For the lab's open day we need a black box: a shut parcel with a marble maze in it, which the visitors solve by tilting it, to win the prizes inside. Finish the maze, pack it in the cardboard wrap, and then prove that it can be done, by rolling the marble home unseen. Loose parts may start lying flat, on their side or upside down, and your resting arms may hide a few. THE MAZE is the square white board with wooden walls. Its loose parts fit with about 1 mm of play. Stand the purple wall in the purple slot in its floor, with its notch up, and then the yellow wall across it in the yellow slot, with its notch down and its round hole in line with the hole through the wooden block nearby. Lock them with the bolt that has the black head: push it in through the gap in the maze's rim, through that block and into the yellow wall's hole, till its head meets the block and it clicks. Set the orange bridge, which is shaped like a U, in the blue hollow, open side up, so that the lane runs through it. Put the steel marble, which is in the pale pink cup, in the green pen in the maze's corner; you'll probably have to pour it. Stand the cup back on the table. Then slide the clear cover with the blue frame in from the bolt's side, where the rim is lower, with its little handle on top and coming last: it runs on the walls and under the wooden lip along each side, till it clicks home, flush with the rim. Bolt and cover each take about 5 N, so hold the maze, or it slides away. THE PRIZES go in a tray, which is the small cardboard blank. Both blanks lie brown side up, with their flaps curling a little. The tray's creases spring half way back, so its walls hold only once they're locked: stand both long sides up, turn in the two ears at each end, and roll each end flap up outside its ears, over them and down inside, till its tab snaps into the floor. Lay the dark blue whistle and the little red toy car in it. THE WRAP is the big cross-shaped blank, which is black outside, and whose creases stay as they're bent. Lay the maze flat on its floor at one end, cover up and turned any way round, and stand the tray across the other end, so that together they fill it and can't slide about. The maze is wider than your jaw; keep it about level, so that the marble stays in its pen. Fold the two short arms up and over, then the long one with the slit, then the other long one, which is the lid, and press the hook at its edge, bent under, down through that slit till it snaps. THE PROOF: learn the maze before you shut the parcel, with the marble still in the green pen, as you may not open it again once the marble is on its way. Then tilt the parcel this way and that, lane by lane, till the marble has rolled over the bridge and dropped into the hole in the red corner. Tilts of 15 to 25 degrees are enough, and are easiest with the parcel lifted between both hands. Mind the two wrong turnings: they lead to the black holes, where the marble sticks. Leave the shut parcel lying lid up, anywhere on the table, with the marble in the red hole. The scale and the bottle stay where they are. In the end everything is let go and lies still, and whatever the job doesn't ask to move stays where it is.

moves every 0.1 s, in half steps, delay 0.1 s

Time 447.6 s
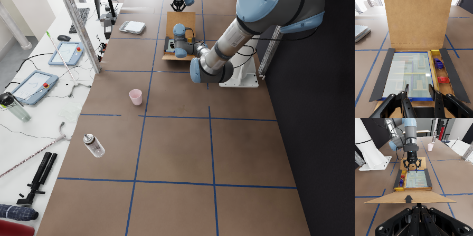C555 R499718647496575434400500506000 L502748584502584554600501495060

R498500456 L506506500
R498502460 L506506498
R498508460 L506506498
R498516462 L506506498
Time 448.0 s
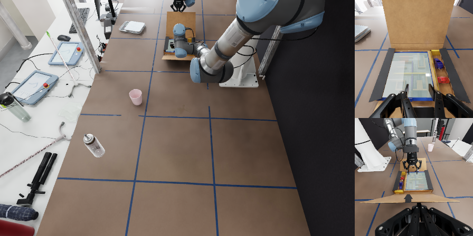C555 R499718643496575434400500506000 L502748584502584554600501495060

R499518466 L506506498
R499522466 L506506498
R497524464 L506506498
R497524468 L506506498
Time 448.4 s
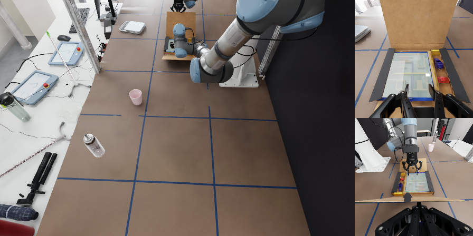C555 R499720638496575434400500506000 L502748584502584554600501495060

R497526468 L506506498
R499528466 L506506498
R499526470 L506506498
R499526468 L506506498
